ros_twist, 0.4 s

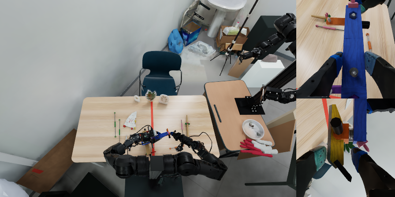R 246 -160 177, 58 68 -45, -8 59 80, 35. L 238 -70 154, 16 -92 -35, -99 -17 -1, 30. Camera -97 46 1329, 49 -3 -87, -4 -100 1

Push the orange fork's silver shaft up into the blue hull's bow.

right_twist: {linear: {x: -0.019, y: -0.024, z: 0.013}, angular: {x: 0.00, y: 0.02, z: 0.00}}
right_gripper: {position: 0.037}
left_twist: {linear: {x: -0.002, y: -0.001, z: -0.008}, angular: {x: 0.03, y: 0.00, z: 0.00}}
left_gripper: {position: 0.000}
